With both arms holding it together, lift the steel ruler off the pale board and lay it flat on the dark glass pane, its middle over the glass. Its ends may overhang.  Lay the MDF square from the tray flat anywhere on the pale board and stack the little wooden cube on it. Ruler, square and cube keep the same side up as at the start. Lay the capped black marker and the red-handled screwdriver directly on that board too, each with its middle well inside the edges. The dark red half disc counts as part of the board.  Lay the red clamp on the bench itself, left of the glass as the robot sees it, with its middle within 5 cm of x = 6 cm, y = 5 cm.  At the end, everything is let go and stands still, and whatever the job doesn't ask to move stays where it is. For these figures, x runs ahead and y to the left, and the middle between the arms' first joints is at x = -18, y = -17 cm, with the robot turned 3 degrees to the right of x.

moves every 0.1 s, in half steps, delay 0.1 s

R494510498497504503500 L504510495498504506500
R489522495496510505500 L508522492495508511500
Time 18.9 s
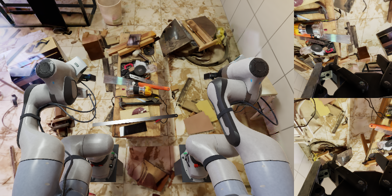C562 R598684382498587550400499499088e586644230 L419686381501588548400499503088e433644231

R478542491490518509500 L513542484491516520500
R467558486486526513500 L518556477487524529500
R457570484482534516500 L523568471484530537500
R454578480479538517500 L528574466483532540500
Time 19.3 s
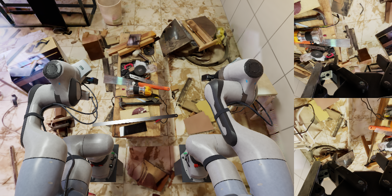C562 R594691380498589545401494509088e585643231 L422694379496590543401490511088e433644231

R457582479478540517500 L527576464481534540500
R457584479478542517500 L526574461479534539500
R457584479478542517500 L523572462479536539500
R457582479478542515500 L523572462477536538500
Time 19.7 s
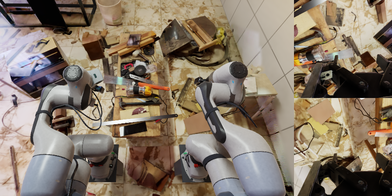C562 R588702377499593537404489526088e582641233 L426704375487592536406476526088e433644231

R456582481477542512500 L524572465477536538500
R456582481477544512500 L523574466475536537500
R455582483477544512500 L522576468473536536500
R454582485480544511500 L522576468470536535500
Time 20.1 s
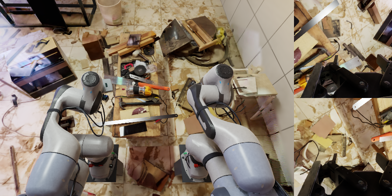C562 R582714374500596526412488546088e579637237 L430715370476593529417465544088e431643232

R456584485481544509460 L523576471468536534460
R455584487481544509460 L523576471466536533460
R455584487482546507460 L525576472466536533460
R455584489482546507478 L525578472464536533476e495426593
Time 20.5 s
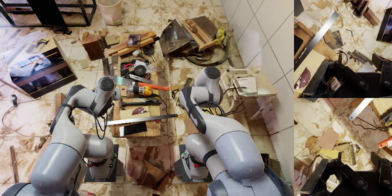C562 R575726370501599516424491565061e576632244 L433727365466592521432460562064e429637238

R455584489481546505494 L525578472462536532492e502424607
R455586489481544505500 L527578472462536532500
R455586489480544502500 L529578473461534529500
R453586488480546502500 L532576477461534529500
